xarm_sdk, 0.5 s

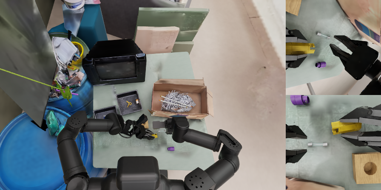R 347 -198 43, -2 7 -100, 100 8 -1, 25. L 302 -88 46, -16 -81 -56, -84 -19 52, 26. Camera 76 -7 1314, 38 -1 -92, 2 -100 2
right.set_servo_cartesian([347.4, -197.7, 43.3, -179.2, -3.9, 94.4])
right.set_gripper_position(196)
left.set_servo_cartesian([302.2, -87.9, 46.4, 137.2, -40.6, -46.4])
left.set_gripper_position(207)

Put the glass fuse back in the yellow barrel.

right.set_servo_cartesian([349.1, -197.1, 34.3, -179.6, -4.0, 94.0])
right.set_gripper_position(205)
left.set_servo_cartesian([302.1, -87.8, 46.3, 137.2, -40.6, -46.4])
left.set_gripper_position(0)
